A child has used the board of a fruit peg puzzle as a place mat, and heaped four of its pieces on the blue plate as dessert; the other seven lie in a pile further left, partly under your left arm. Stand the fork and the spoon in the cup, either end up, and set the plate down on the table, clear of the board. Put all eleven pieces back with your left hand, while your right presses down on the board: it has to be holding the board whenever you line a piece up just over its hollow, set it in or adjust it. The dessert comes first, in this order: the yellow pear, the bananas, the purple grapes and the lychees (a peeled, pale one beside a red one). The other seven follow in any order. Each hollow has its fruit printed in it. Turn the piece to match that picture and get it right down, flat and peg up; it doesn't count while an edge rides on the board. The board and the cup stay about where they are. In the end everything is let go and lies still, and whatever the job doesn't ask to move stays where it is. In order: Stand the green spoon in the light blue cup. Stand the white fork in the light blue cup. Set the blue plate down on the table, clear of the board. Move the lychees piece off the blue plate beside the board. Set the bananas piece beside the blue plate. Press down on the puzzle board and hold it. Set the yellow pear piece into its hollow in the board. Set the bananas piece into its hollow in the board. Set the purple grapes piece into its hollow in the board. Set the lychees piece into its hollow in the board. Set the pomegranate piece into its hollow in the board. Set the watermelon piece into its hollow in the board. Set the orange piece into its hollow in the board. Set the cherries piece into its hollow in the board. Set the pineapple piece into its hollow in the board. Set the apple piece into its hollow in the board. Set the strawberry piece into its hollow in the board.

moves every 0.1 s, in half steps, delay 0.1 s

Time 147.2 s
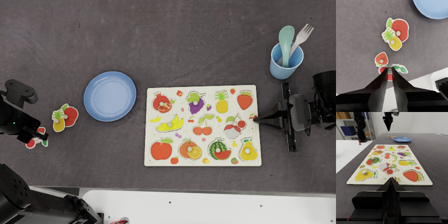C569 R526710314407537502503500600000 L385698308500600500589500455010

R506516500499502490500 L552500503500488500490
R506516500499502490500 L605502506500476500490
R506516500499502490500 L634504506500462500490
R506516500499502490500 L632504505500450500490
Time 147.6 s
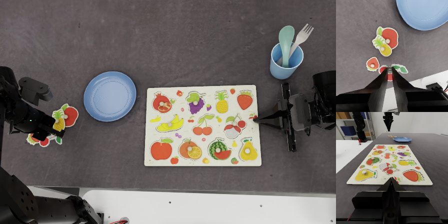C569 R526710314407537502503500600000 L398698309499600501592501461010

R506516498497502490500 L632504505500446500490
R506516498497502490500 L630504505500444500490
R506516500499502490500 L629504503500442500490
R506516500499502490500 L629504503500442500490
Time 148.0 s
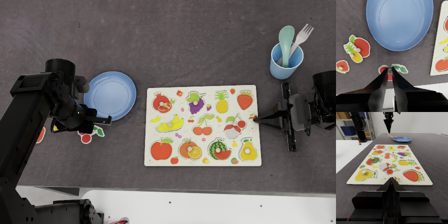C569 R526710314407537502503500600000 L424698310499600501599501489010

R506516500499502490500 L630502507502440499490
R506516500499502490500 L631500511502438501490
R506516500497502490500 L631500511502436501490
R506516500497502490500 L631502509502434499490
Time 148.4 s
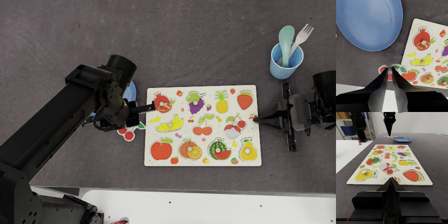C569 R526710314407537502503500600000 L449698312499600500598501522011

R506516498500502492500 L628502508502436499490
R506516500500502492500 L628502508502436501490
R506516500500502492500 L617510505502442501490
R506516500497502490500 L604520502501448502490
